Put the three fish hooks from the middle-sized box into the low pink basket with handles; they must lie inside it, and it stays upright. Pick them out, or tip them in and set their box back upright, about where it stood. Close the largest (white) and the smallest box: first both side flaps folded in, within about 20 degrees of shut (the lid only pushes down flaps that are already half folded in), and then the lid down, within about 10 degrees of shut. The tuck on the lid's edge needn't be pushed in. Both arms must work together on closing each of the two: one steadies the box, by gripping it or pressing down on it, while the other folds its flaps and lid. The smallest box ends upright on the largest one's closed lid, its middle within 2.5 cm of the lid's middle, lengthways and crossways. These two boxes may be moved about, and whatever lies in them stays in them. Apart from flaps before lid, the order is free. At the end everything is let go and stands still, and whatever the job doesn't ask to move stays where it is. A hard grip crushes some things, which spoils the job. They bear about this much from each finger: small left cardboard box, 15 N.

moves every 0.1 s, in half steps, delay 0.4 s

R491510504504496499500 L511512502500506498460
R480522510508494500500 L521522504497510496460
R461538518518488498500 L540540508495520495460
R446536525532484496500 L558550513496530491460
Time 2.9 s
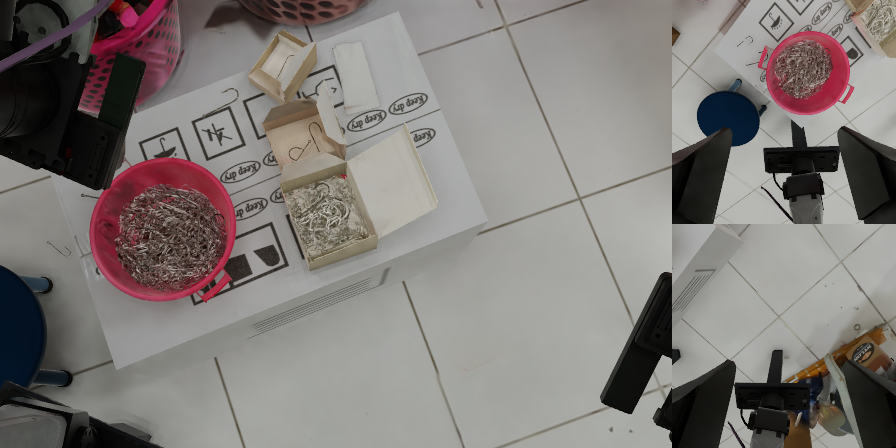C577 R567669260518588544592500462087 L447671310518591538591499459087

R445524532538484494500 L562550516498534488460
R445518542544484493500 L565552519498536488477
R448522554546484495500 L570552522499538486500
R443534552544484497500 L574558522497540486500
R444530554547484499500 L575562519497542486500
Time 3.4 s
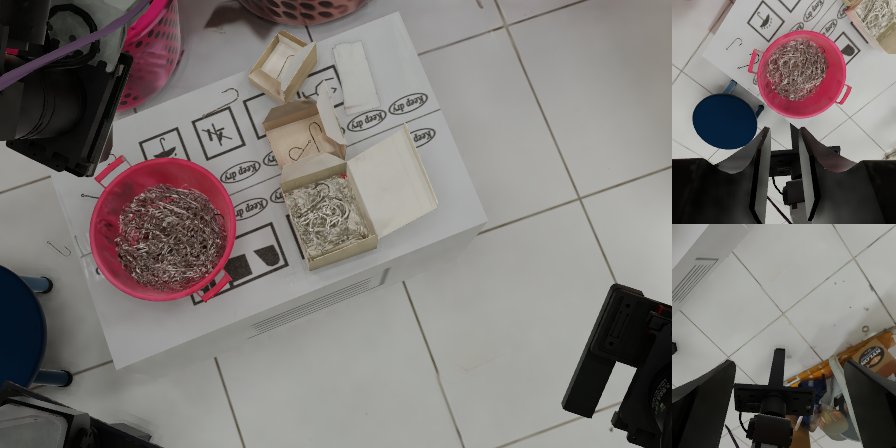C577 R561679260514588545595501468087 L452678311521592533588496453012

R444524556549484498500 L577562519497542484500
R445520558549484498500 L577560517497542484500
R443520559549482498500 L577558519497542484500
R443520559549482498500 L577560517497542484500
R444518556549484498500 L577560515494542483500
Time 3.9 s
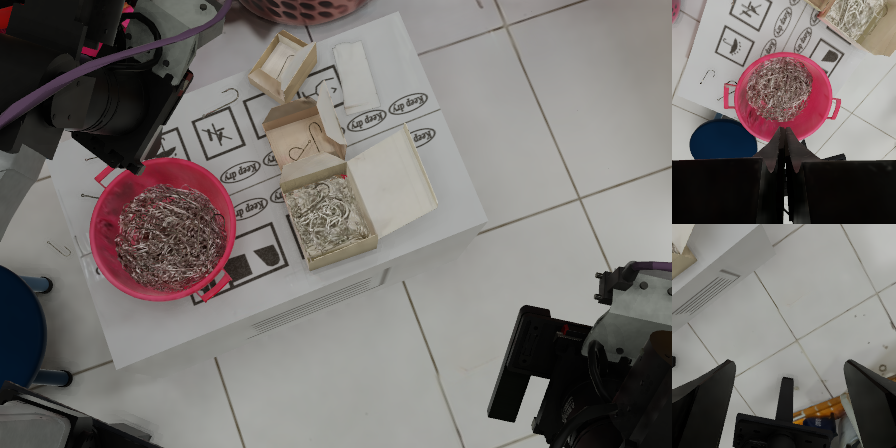C577 R549692264510579560598504479087 L462690314531592523577490437000

R444514556551484500500 L572560512495538485500
R447512558551486500500 L572558512495534485500
R449510558553488499500 L569558508495532487500
R449508558553488499500 L565554507497526486500
R449504559555490499500 L558550506498520488500
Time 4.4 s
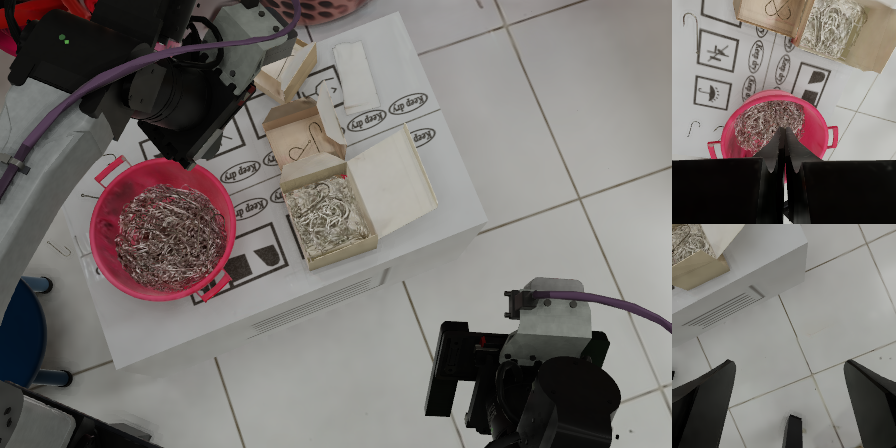C577 R536706269500568573600506495087 L474703317540591512561483423000

R451496561555490499500 L552546506498514490500
R450496563555490501500 L544536505498510492500
R450498563555492501500 L537530503497508495500
R451500559554492503500 L530524498497506495500
R452492563552494504500 L524516495495506495500
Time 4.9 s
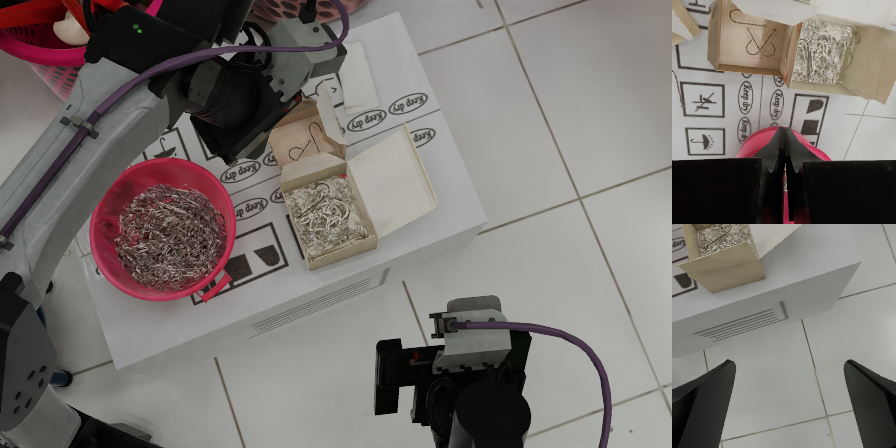C577 R524720273488554583599506510087 L484714320545589504550479416000

R453480569554496505500 L517510492495504495500
R459456570555498507500 L514508491495504495500
R465454566551502508500 L514506489495504495500
R470450563547506509500 L512506489493504495500
R473462557538506508500 L512506487493504495500
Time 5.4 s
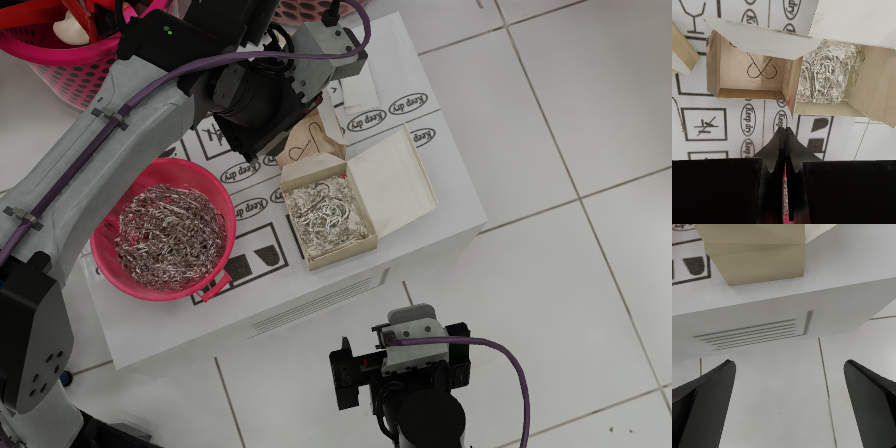C577 R513737277480546587598502522087 L488718322546589504547480414000

R479456549533506510500 L510506488493502497500
R483448555531508510500 L508504490
R482450553529506510500 L504502491
R483466548522506508500 L501502494
R488478539518506507500 L497502496
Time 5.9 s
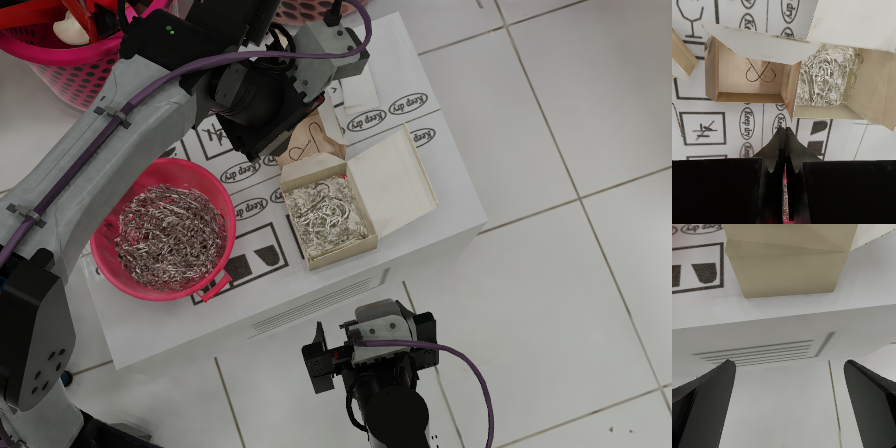C577 R506744283477537590597499525087 L489719322548588503546478414000

R487476535516506507500 L496502499
R488474533516506507500 L498502498
R489474535516504507500 L498502498
R491476537514504507500
R492476532514504507500
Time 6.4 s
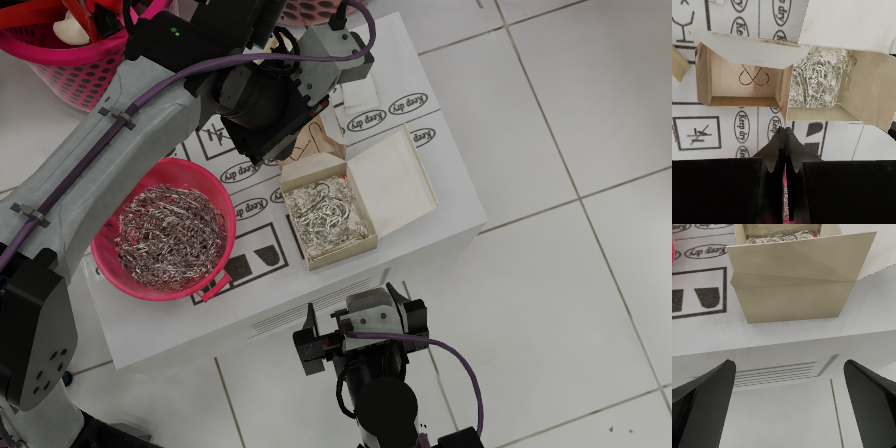C577 R504743287477531592597498524087 L490719321548587502545477414000

R493472528514504507500
R495474524512504508500
R496474521512504508500
R496474521511504506500
R496474521511504506500
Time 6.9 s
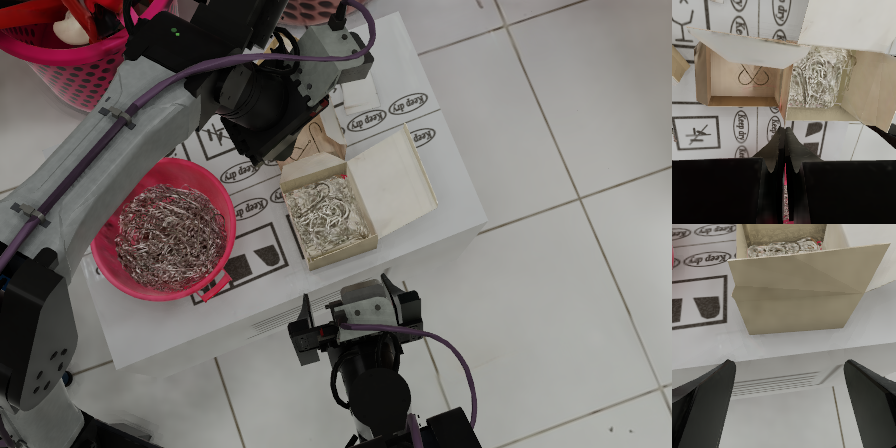C577 R503743290477530593597498524087 L490719321548588502545477414000

R498478519511504506500
R498484511507504505500
R501492504
R500494502
R498496500
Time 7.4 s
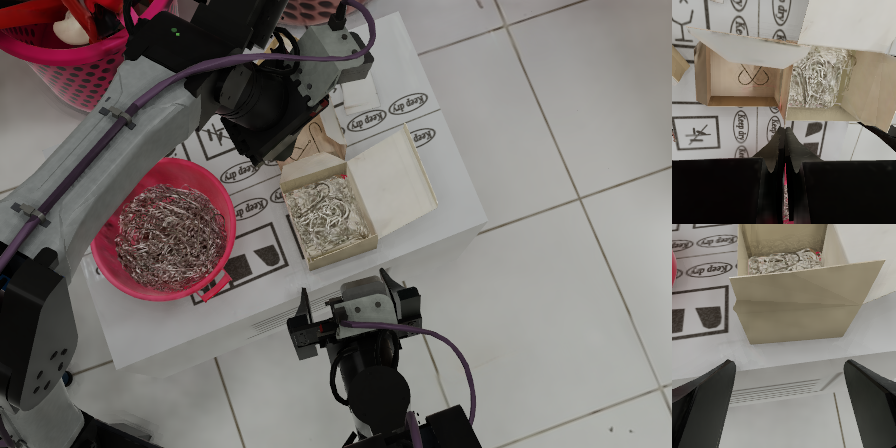C577 R502741292478527594597499523087 L490719321548588502545477414000

hold
hold
hold
hold
hold
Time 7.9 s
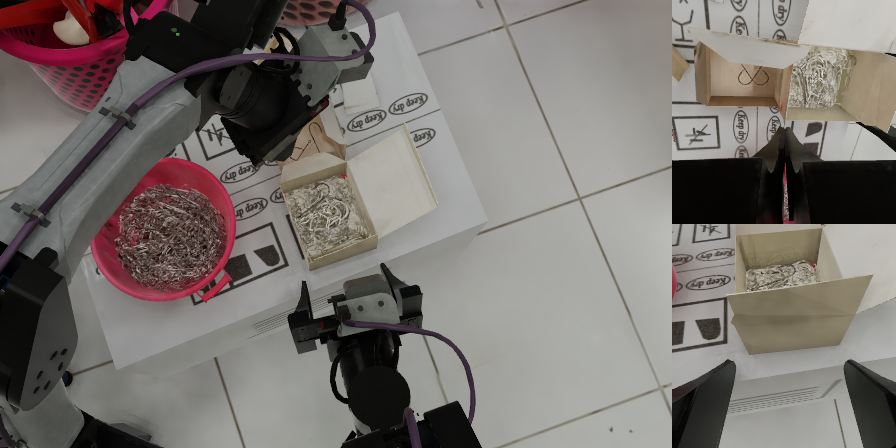C577 R502740293479524595598500522087 L490719321548588502545477414000

R499500506
R498500513
R497502523
R497508527
R506516521495500497500
R515528511491498496500
R523538503487498495500
R527536503487498495500
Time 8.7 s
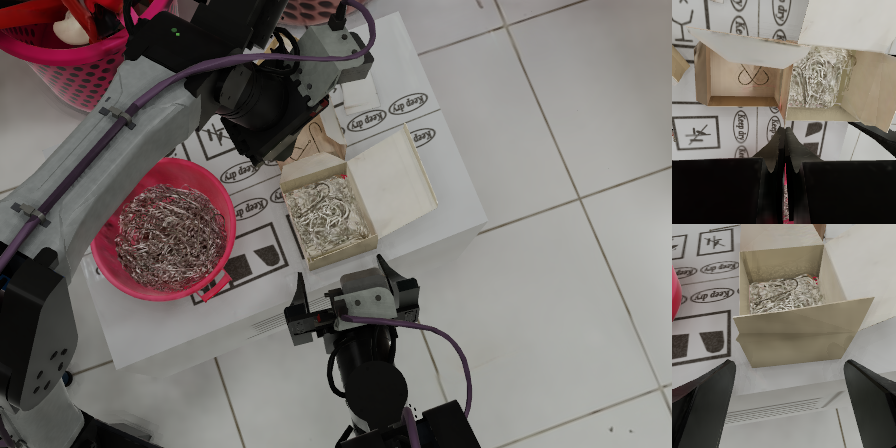C577 R501737296479521595598501522087 L490719321548588502545477414000

R515532503487490495500
R507534505486484493500
R499534506486478493500
R491534504488476492500
R488536500488478492500
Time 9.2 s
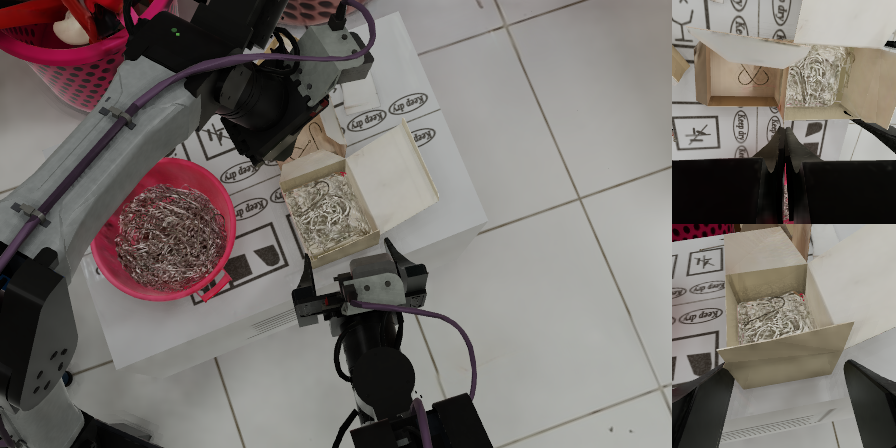C577 R504736300481518596598502519087 L490719321548588502545477414000

R485536495488478492500
R484538493486480493500
R488538492486482493500
R490538490486486493500
R493538487487488495500
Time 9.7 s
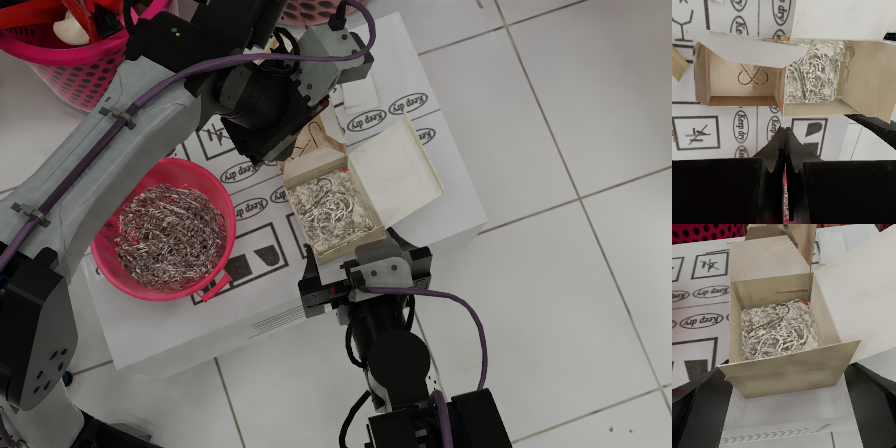C577 R503736303474518595596502526087 L490719321548588502545477414000

R495536487487490495500
R495536487487490495500
R495536487487490495500
R496534489489492494500
R498524492491494496500
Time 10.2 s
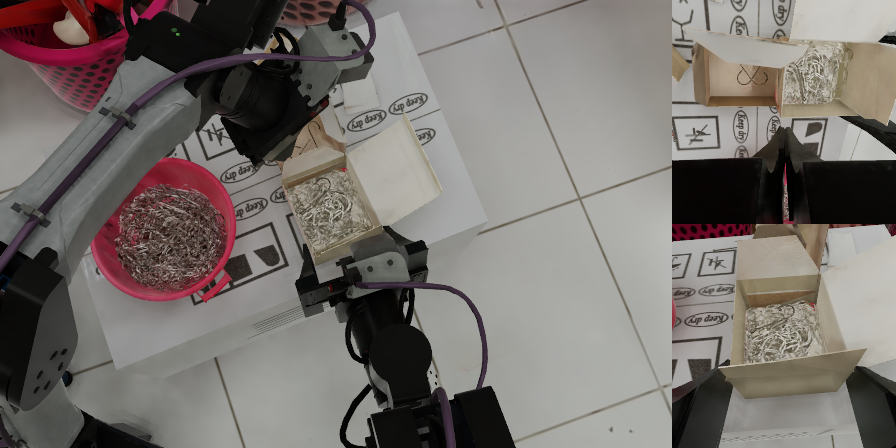C577 R502736303470518594595501530087 L490719321548588502545477414000

R499512496
hold
hold
R500496502
R500496502
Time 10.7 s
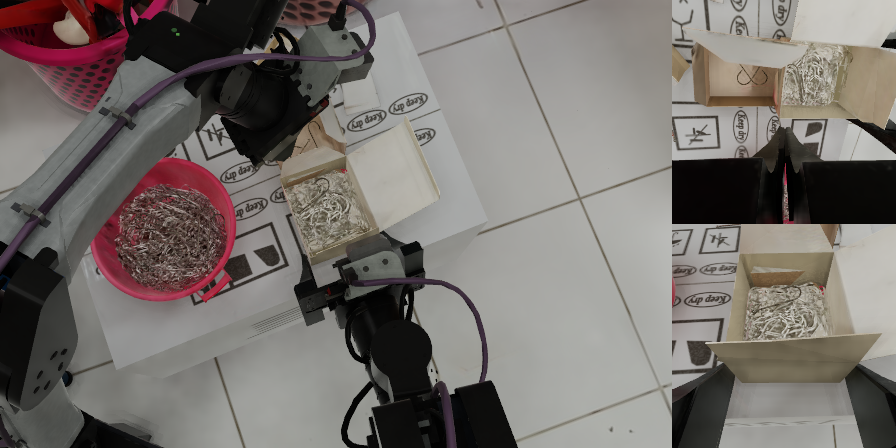C577 R502740301467524591594501534087 L490719321548588502545477414000

R500496502
R500496502
R500496502
R500496502
R500496502
R500496502
R500496502
R500496502
R500496502
R500496502
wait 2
R502496502502500500495 L498500500500500500506
R500496502502500500495
R500496500502500502493
R500496500500500502493
R500498500500500502493
R502498502502500500495
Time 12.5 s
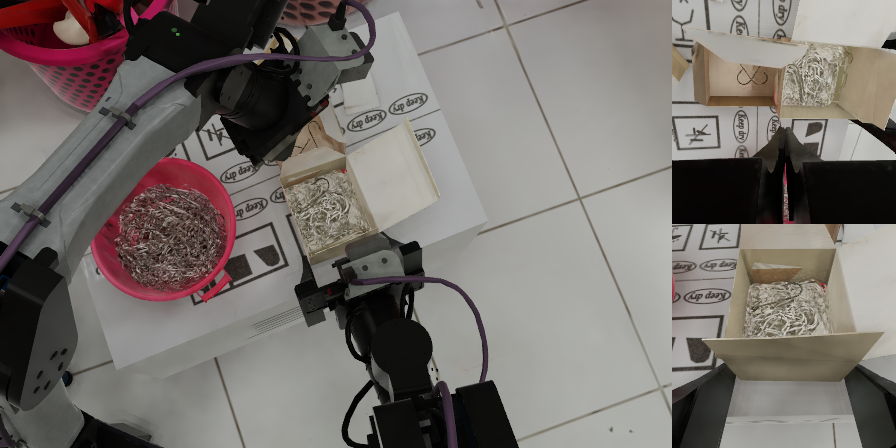C577 R501741301466525591594500535084 L490719321548588502545477414000

R500498500502500500495
R502498500502500500506 L502498500
R504498497 L502496502
R506498489 L503496504
R509498482 L503494505
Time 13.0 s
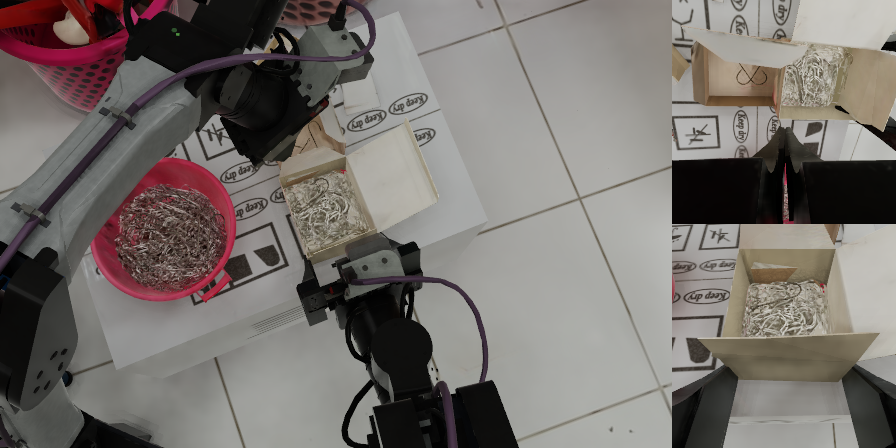C577 R501741301466525591594500535081 L490719321548588502545477414000

R511498473 L503494505
R512498467 L503494505
R510498469 L503504505
R507498474 L505516503
R504498481 L506534499
R503496483 L505552495
R501498485 L514542487
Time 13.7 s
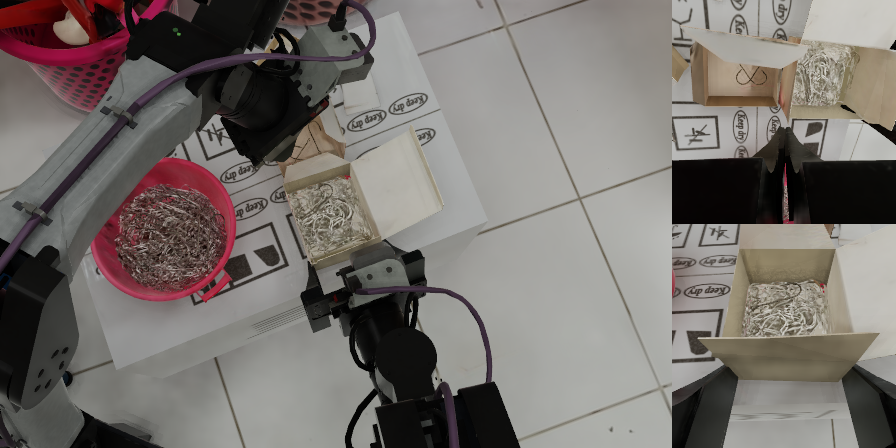C577 R503741299467524591594500534081 L490720321548588501545477414000

R501496485 L523522481507500496500
R502496487 L533502471509500494500
R502498487 L537486462511500492500
R500498490 L536484466514498491500
R498498492 L537486472518498488500
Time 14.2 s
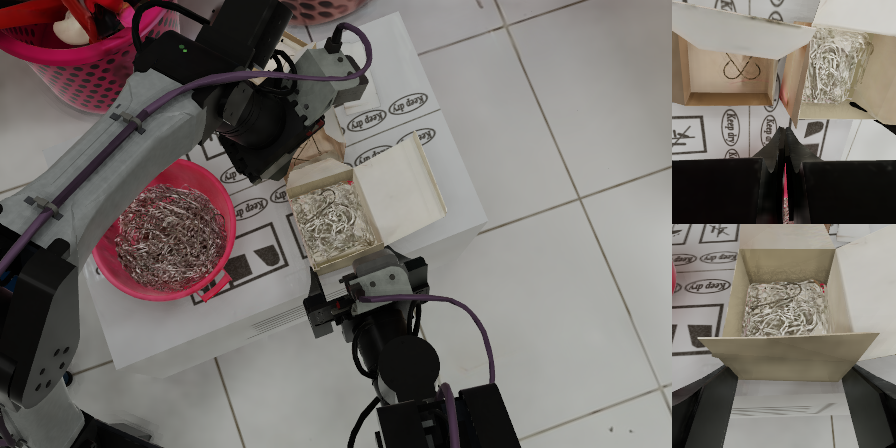C577 R503741298467524591594500534081 L489727317546589497546474415000

R497496496 L532490487516496489500
R498498498 L528494498514496487500
R496496501 L533484499505498487500
R496498501 L536478495497502484500
R496498501 L545466479482504481500
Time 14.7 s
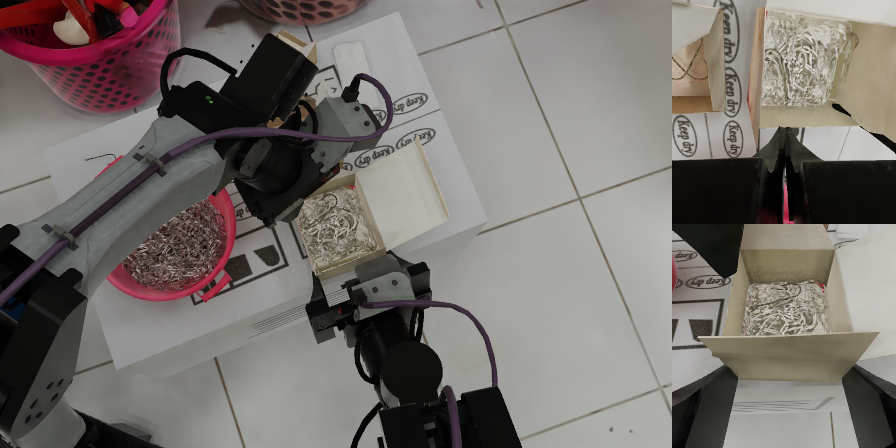C577 R504741296467524591594500534081 L491732306543590496546474415000

R496498501 L554456464468508476500
R496498501 L562446453456508472500
R496498501 L562442442449510472500
L553442432444510475500
R503498504 L548442425440508476500
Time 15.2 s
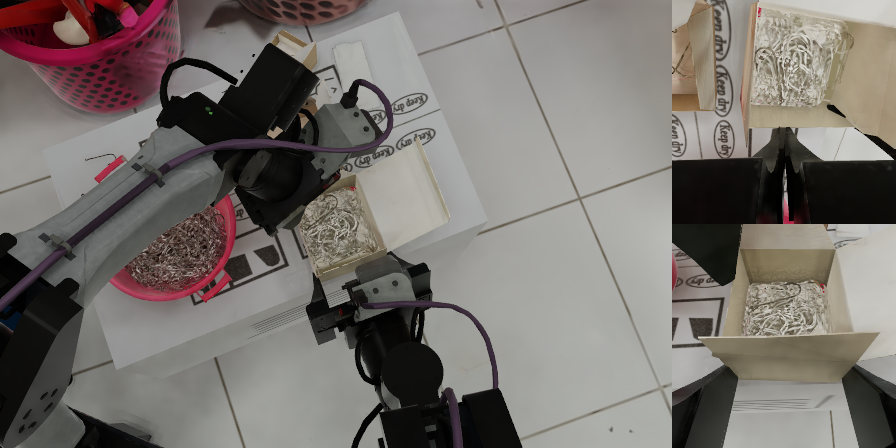C577 R504741296467525591594500534081 L492732305545589494547471416000

R503498504 L545444421445508479500
R503498504 L542446418449506480500
L541464420462506483500
R503500504 L538480427471502486500
R503500504 L527500452480500490500
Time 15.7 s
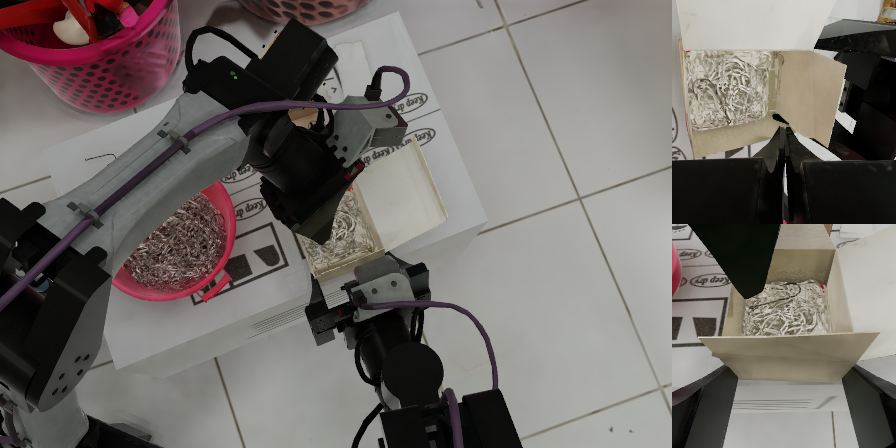C577 R503741296466524591594501535081 L501726298554579470539445426000

R503500504 L515512474488500490500
R503500504 L509500514498498490500
L504496538502500489500
L496494552511500494500
L493492565522502498500
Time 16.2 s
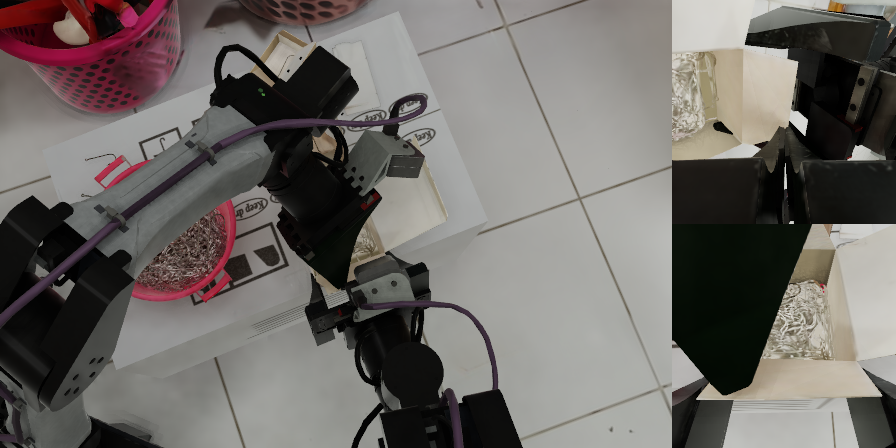C577 R503741296466524591594501535081 L505725287555570455535431436000

L489498557535504503500
L488512549543504510500
L490522541543504512500
L494522538544504507500
L502506528537504503500
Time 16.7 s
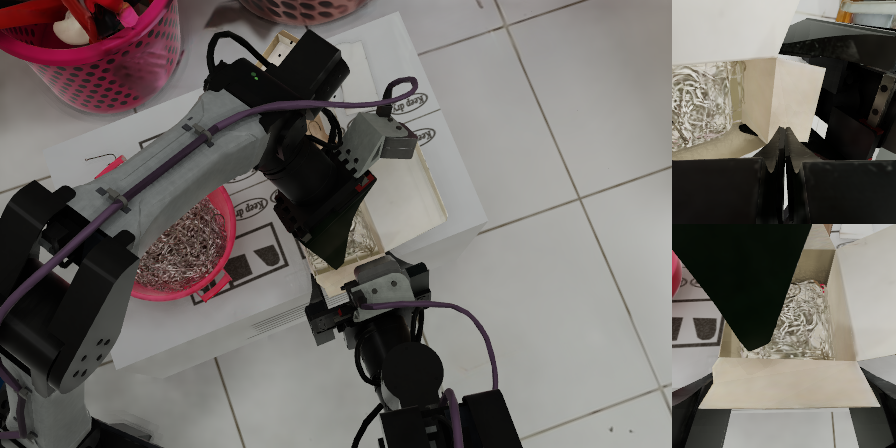C577 R503741296466524591594500535081 L504727294556572460536435433000

L509488523530504496500
L519472525525506495500
L523464524524506495500
L539446531529510504500
L558428543537512509500
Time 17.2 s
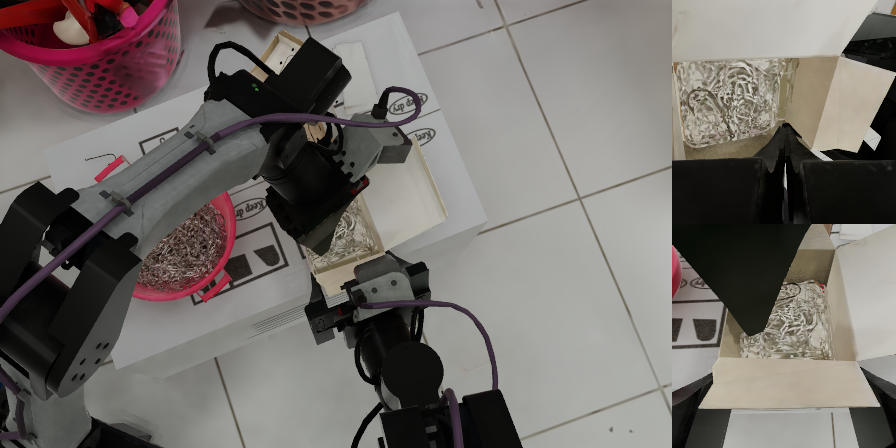C577 R503740296466524591594500535081 L500734298547583471542450424000

L567416549540514516500
L560428543536514527500
L530462525523508530500
L521470522519504533500
L519464525521504534500
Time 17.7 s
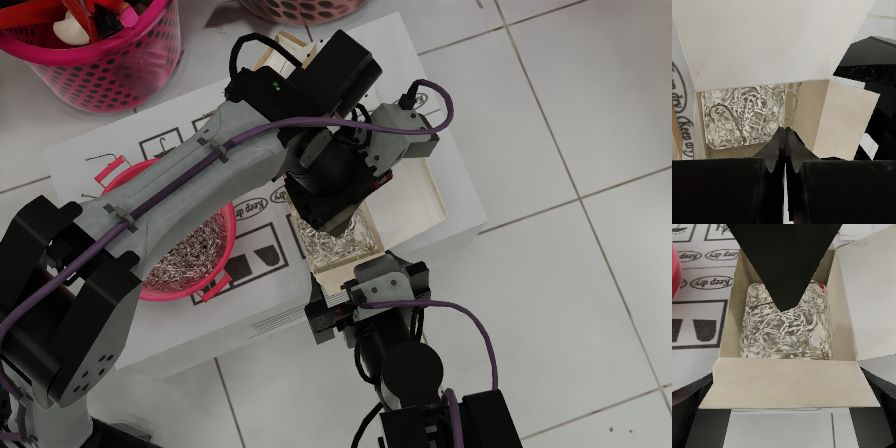C577 R503740296466524591594500535081 L507728303544588483538464415000

L521462524522504526500
L535466521521504514500
L539474519518502509500
L544480526515500503500
L559486527515498493500
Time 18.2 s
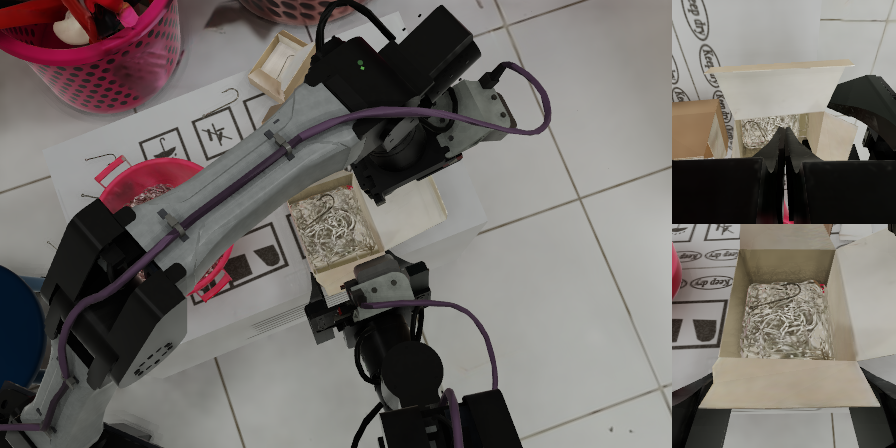C577 R503740296466524591594500535081 L519719311531595497535486407000

L566492523513498483500
L561492520510498482500
L559500520509498484500
L560506524511498483500
L549534519508498490500
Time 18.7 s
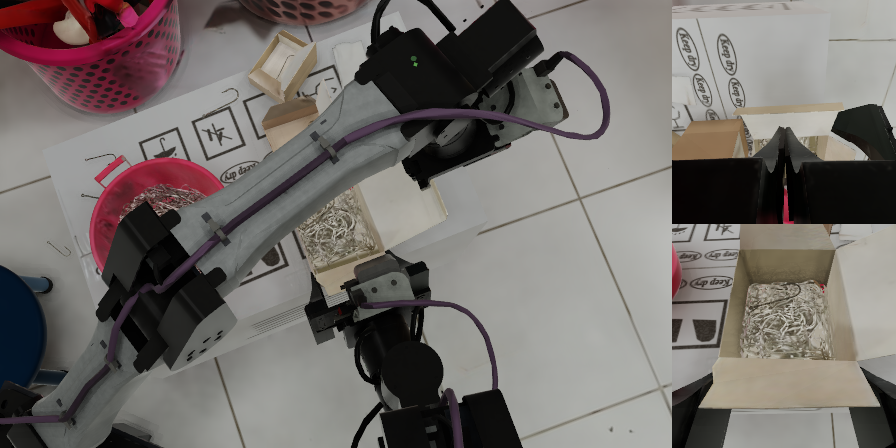C577 R503740296466524591594500535081 L528716315530595506532495406000

L537552513504500497500
L528550508502500500500
L522554508501500504500
L520546506503500504500
L520538506505500503500
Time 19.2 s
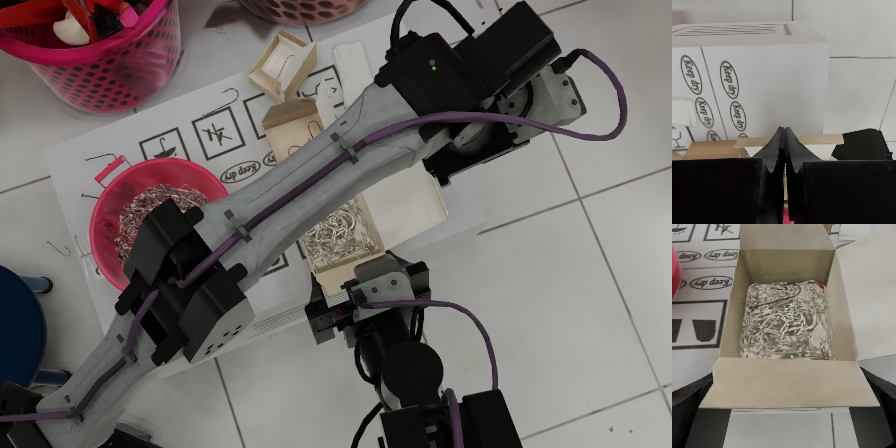C577 R504740296466524591594500535081 L534719317533594508533496406000

L522530508
L520526508506500499500
L520520510
L516522509504498499500
L516524507504498501500
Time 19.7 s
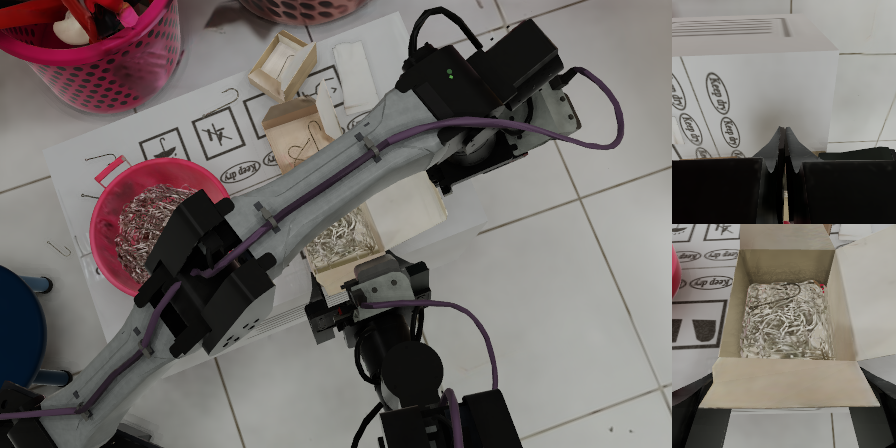C577 R504740296466524591594500535081 L534730317528596504533495406000

L516524507
L518520507504500501500
L518510507
L516506507
L513500503
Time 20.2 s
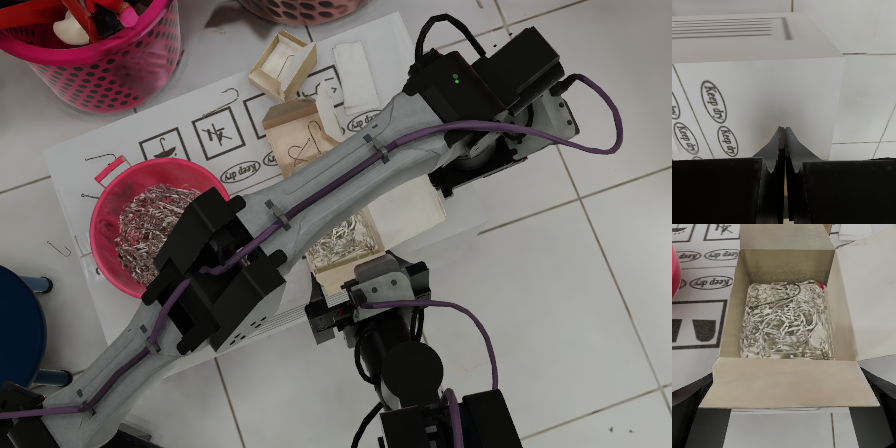C577 R504740296466524591594500535081 L534734317526597504533495406000

L515492505505500497500
L515492505505500497500
L513492505505500497500
L511494502
L506498501
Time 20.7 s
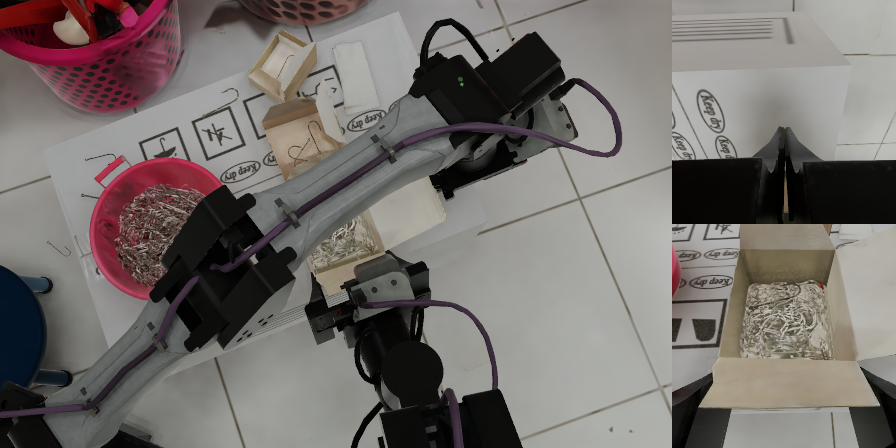C577 R504740296466524591594500535081 L535737317524597504533495406000

L504500501
hold
hold
hold
L504486501501498496500
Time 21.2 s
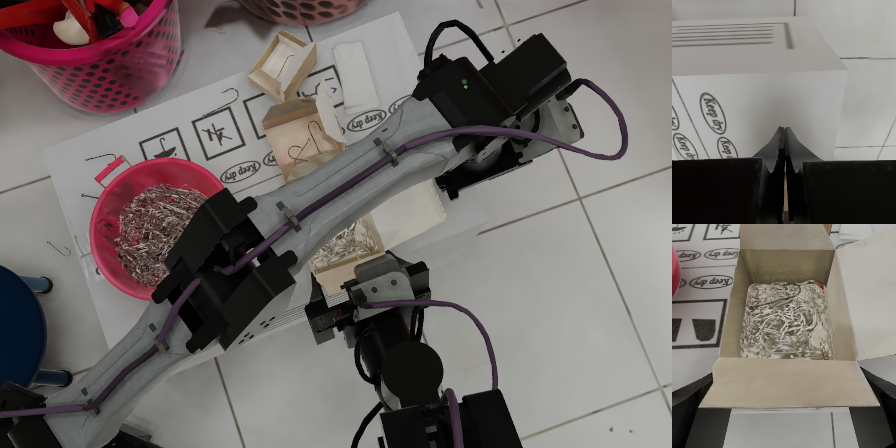C577 R504740296466524591594500535081 L536736317525597506533497406000

L505472503503498493500
L509434504507498484500
L511396506510498478500
L509362504513498473500
L505330503514498469500
L503350504513500473500
L498372498508500478500
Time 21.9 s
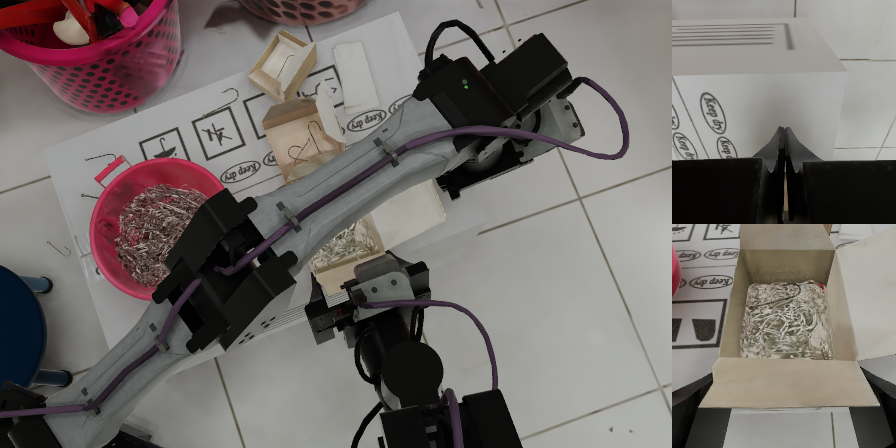C577 R504740296466524591594500535081 L536736318525597506534497406000

L493402493503500483500
L477432488496500491500
L469442486494500491500
L442444485490498492500
L415446485484496493500
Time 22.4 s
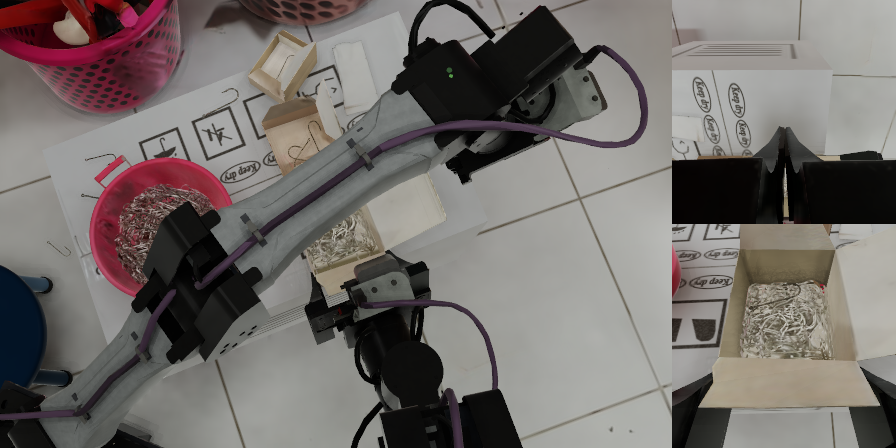C577 R504740296466524591594500535081 L539718319536592514534500406000

L421446492486496493500
L423448495488496490500
L420458488486500491500
L410466478482502493500
L435462483488504490500
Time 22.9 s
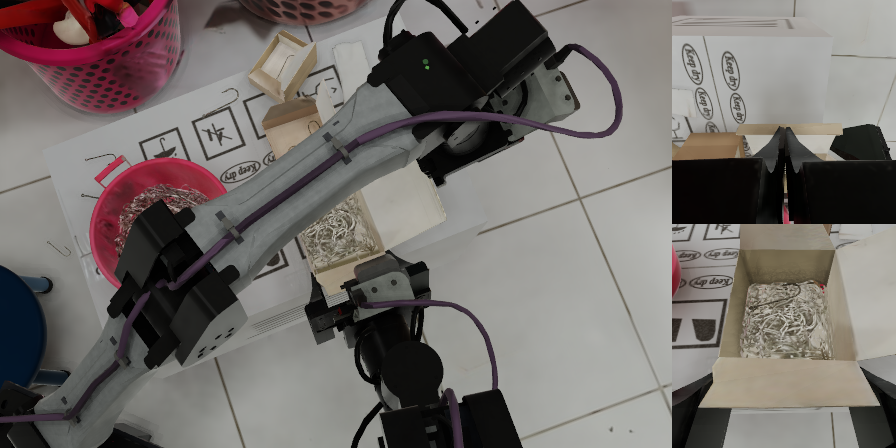C577 R504740296466524591594500535081 L530717317532594508538496407000

L436464489490502490500
L428470488488502490500
L426474487488502490500
L423478502489500488500
L422482510493498485500
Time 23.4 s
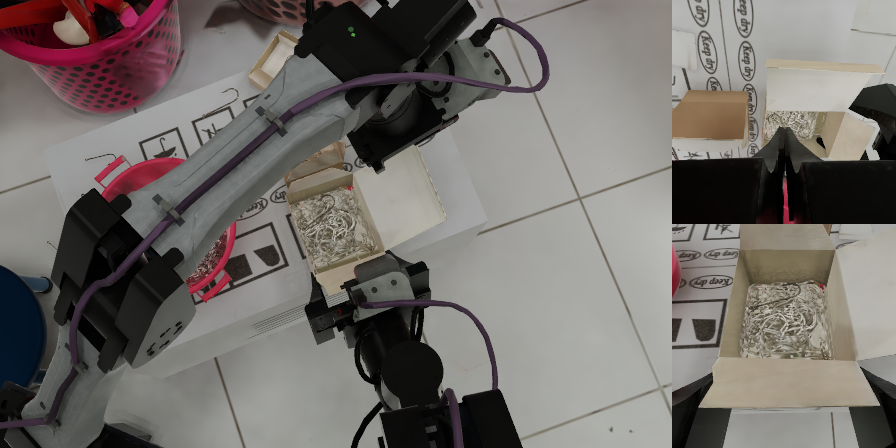C577 R504740296466524591594500535081 L515716318530595502544488411000

L445478503495502485500
L460480502499504484500
L472480504501506484500
L483492495503506483500
L491500494503506483500
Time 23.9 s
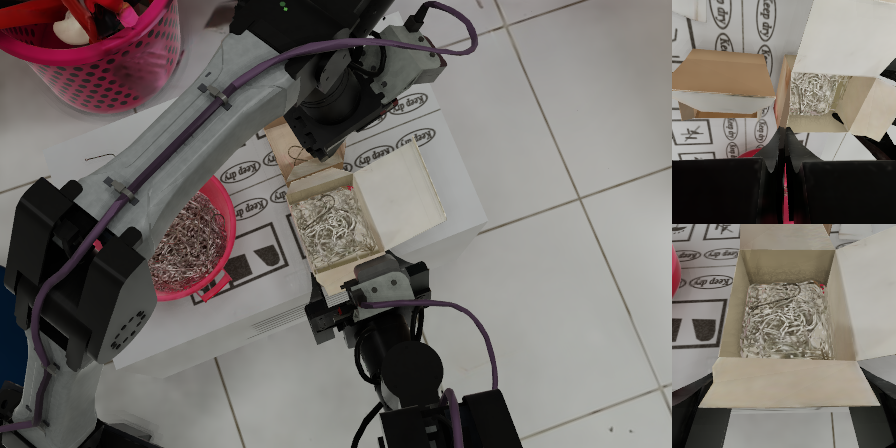C577 R504740296466524591594500535081 L500718321529596496549481415000

L497512495505506485500
L504520497507506484500
L506520499507506484500
L508514500507506484500
L511498504509506482500
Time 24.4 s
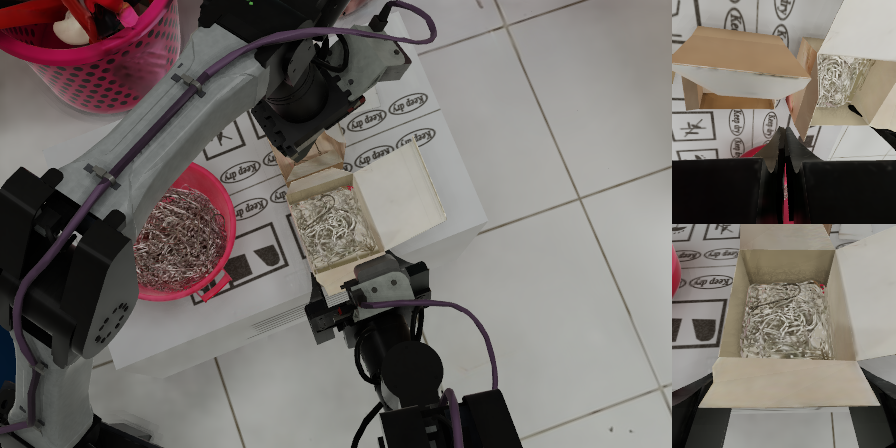C577 R504740296466524591594500535081 L494723321530595493550478416000

L509488502507506484500
L506482499505506485500
L505478497503506487500
L504476491503506487500
L505474485502506487500
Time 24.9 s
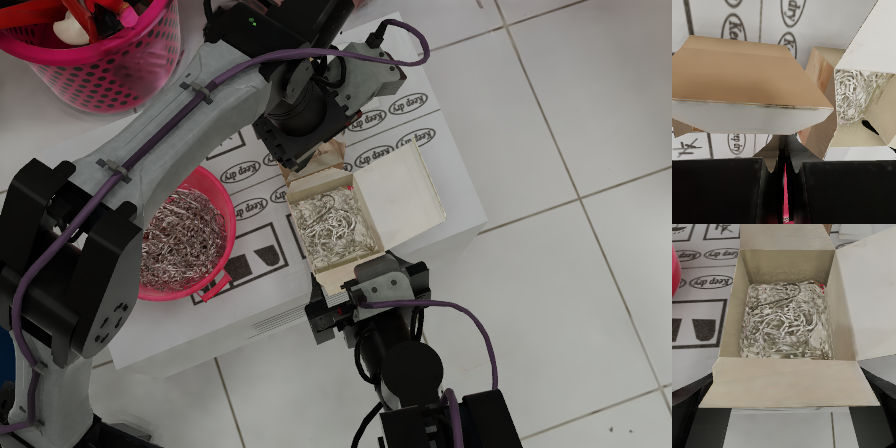C577 R504740296466524591594500535081 L494731321531595494550479416000

L507470474502506487500
L511464465502506487500
L516460458503504487500
L521456453503504487500
L522462450503504487500
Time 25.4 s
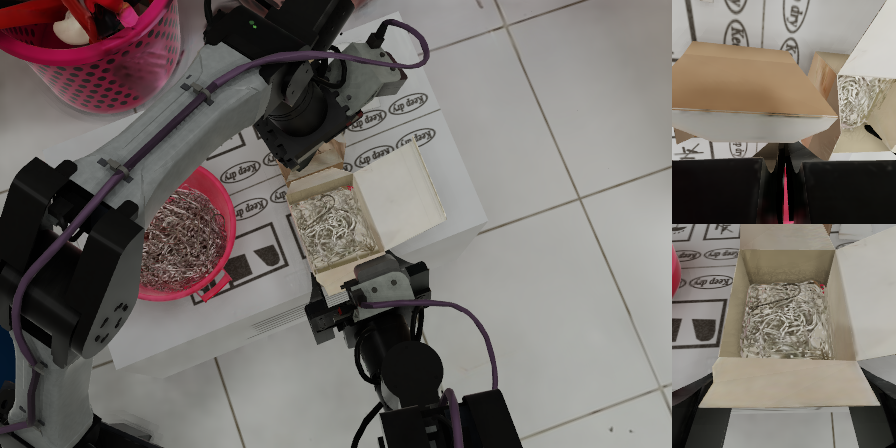C577 R504740296466524591594500535081 L494732321531595495550479416000

L519472455503502487500
L513476465502500487500
L512482469502500489500
L511484475502500489500
L511488475502500489500
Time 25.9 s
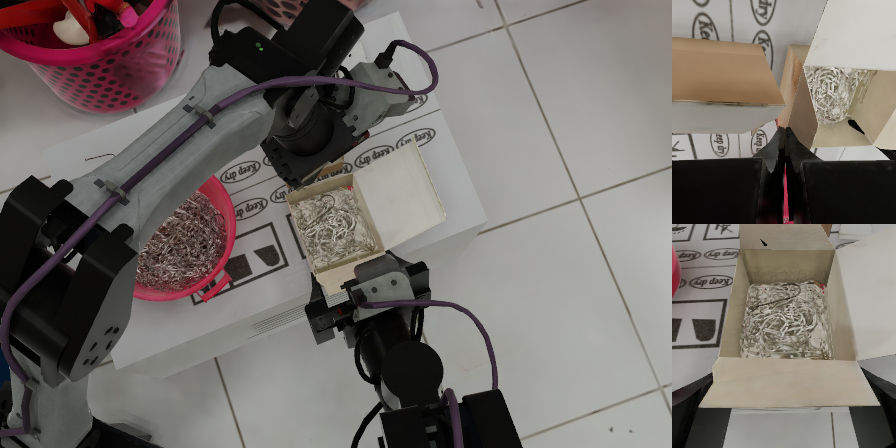C577 R504740296466524591594500535081 L496731315532595495548479415000

L509490476502500489500
L507496476500500492500
L507500474500502492500
L507504472499502494500
L507504472499502494500
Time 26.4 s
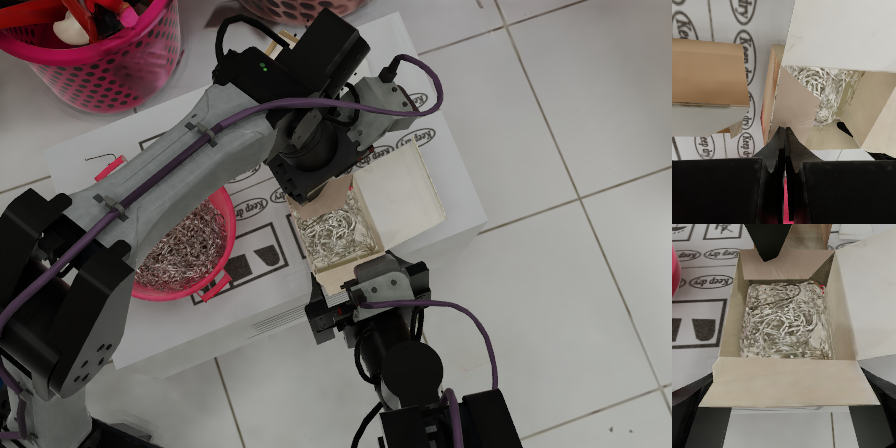C577 R504741296466524591594500535081 L497731312533594496548479415000

L507506472497502495500
L507506472495504495500
L507506472495504495500
L507506472495504495500
L507506472495504495500
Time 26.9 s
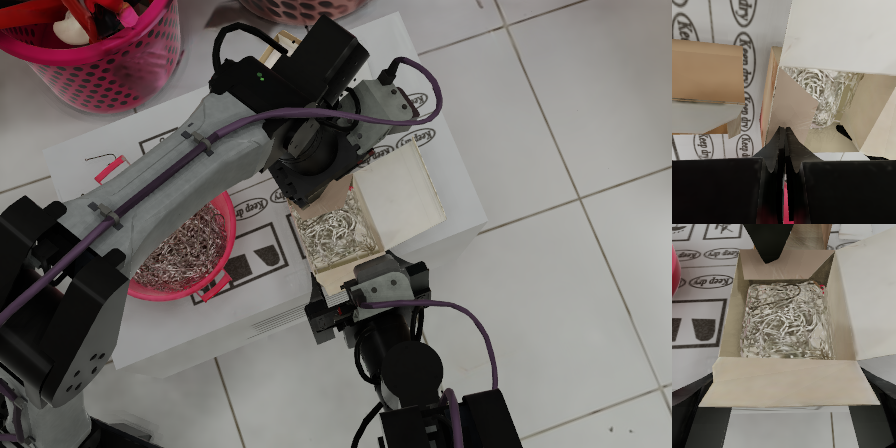C577 R504741296466524591594500535081 L498731312534594499549481415000

L507506472495504495500
L507506472495504495500
L507506472494504493500
L507506472494504493500
L507506472494504493500
L507506472493504495500
L507506472493504495500
R500498500500500502514 L507506472493504495490
R500498500500500502506 L507506472493504495500
R500498500500500500505 L505506473493504495500
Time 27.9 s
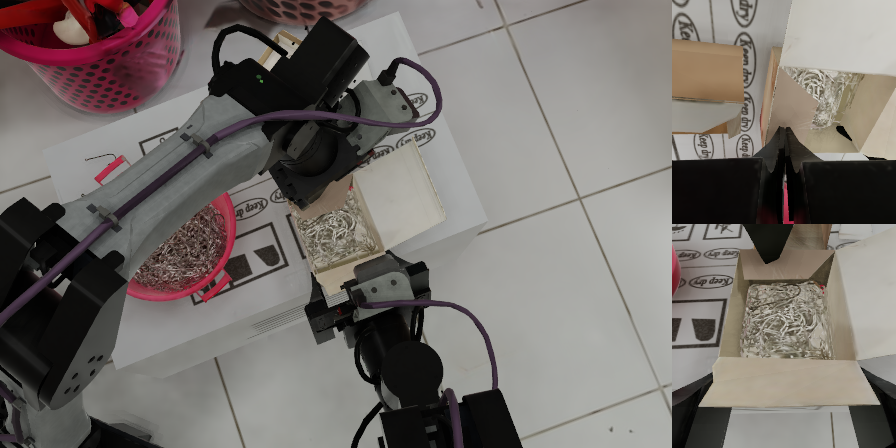C577 R504741296466524591594500535081 L498731312534594499549481415000

R499506496 L505506474493504495500
R499510494494500499500 L505506474493504495500
R501510496 L505506474493504495500
R502508491494504499500 L505506474493504495500
R503508487494506499500 L505506474493504495500
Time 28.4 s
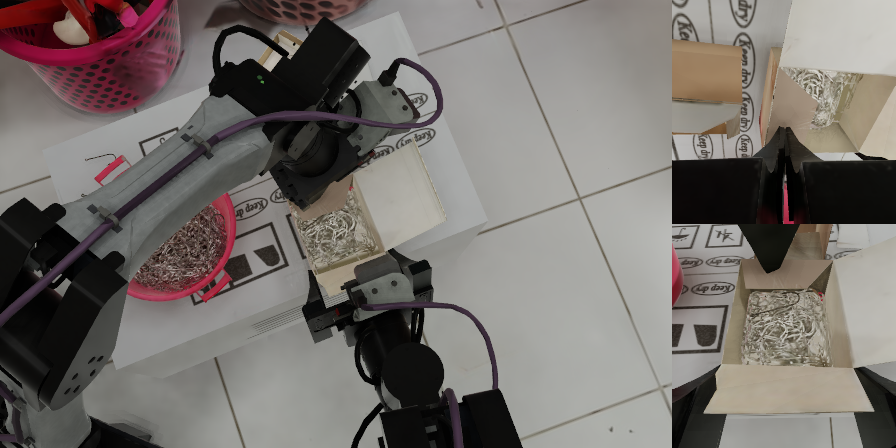C577 R503739297466522591594500535087 L498731312534594499549481415000

R506506478492512500500 L505506474493504495500
R506502470492516500500 L505506474493504495500
R506502468492514500500 L505506474493504495500
R509502474492514500500 L505506474493504495500
R503504477491512498500 L505506474493504495500
R495504475489510498500 L505506474493504495500
R487490474491510498500 L505506474493504495500
